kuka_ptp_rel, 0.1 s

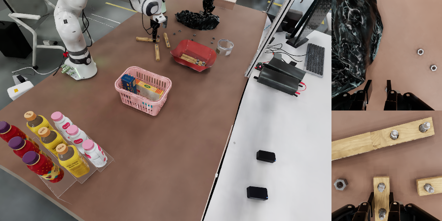R joints 50 33 18 -114 -16 145 56, 218 37 18, -1 0 -100, 40 -92 0, 26. L joints -52 7 35 -130 -5 135 -66, 510 385 161, 0 0 -100, 80 -60 0, 29. Camera 847 -1137 852, -22 55 -80, 89 45 6

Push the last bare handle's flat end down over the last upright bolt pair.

R: PTP_REL {A1 0.05, A2 -0.02, A3 0.00, A4 -0.05, A5 -0.02, A6 0.02, A7 0.07}
R: GRIP(0.0)
L: GRIP(30.1)
